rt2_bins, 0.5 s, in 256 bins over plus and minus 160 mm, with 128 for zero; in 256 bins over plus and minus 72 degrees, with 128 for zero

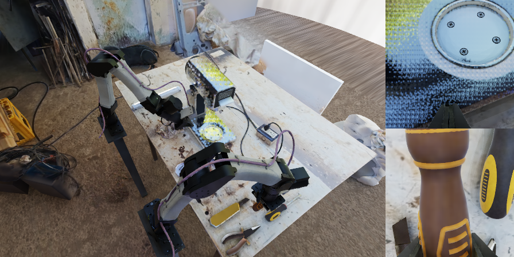R 366 -454 72, 6 -3 -100, -1 -100 2, 29. L 340 29 73, 69 -29 -66, -40 -91 -2, 0. Camera -10 -547 841, 34 55 -76, 85 -53 0

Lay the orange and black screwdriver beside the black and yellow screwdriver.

0 128 128 128 128 128 128 255 128 128 128 128 128 128 255
